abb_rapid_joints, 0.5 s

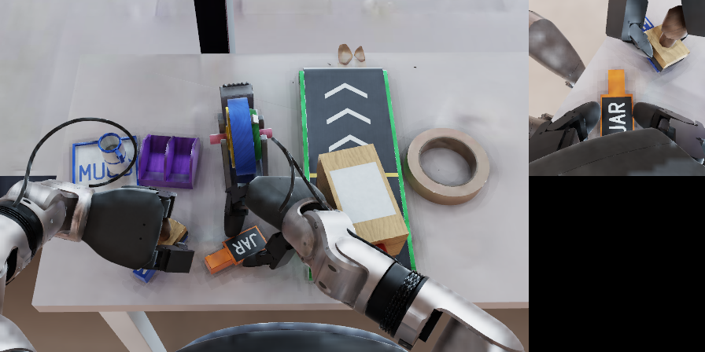R joints -36 -15 54 11 -19 33 9, 279 42 24, -28 49 -83, 86 51 0, 32, tips -12 57 127, -13 98 125, -47 34 57. L joints -57 52 -92 39 88 -19 82, 283 142 23, 21 -17 -96, -50 -87 5, 33, tips 26 57 121, 30 98 126, 51 33 44. Camera -14 10 694, 51 1 -86, 3 -100 0
T_ROB_R: MoveAbsJ [-36.3,-15.5,53.8,11.1,-18.6,32.5,8.7], vmax, fine, tool0;
T_ROB_R: g_MoveTo 32.4;
T_ROB_R: Set_thumb [-11.8,56.9,127.1];
T_ROB_R: Set_index [-13.2,98.1,125.2];
T_ROB_R: Set_middle [-47.3,34.4,56.9];
T_ROB_L: MoveAbsJ [-57.4,51.7,-92.3,39.1,88.2,-18.8,81.9], vmax, fine, tool0;
T_ROB_L: g_MoveTo 32.8;
T_ROB_L: Set_thumb [25.9,57.0,120.6];
T_ROB_L: Set_index [29.6,98.2,126.0];
T_ROB_L: Set_middle [51.1,33.3,44.5];

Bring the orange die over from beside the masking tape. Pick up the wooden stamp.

T_ROB_R: MoveAbsJ [-36.8,-15.0,53.7,12.4,-18.1,31.6,8.6], vmax, fine, tool0;
T_ROB_R: g_MoveTo 0.0;
T_ROB_L: MoveAbsJ [-57.7,52.0,-92.0,39.8,87.9,-18.9,82.1], vmax, fine, tool0;
T_ROB_L: g_MoveTo 0.0;
T_ROB_L: Set_index [29.6,98.3,126.1];
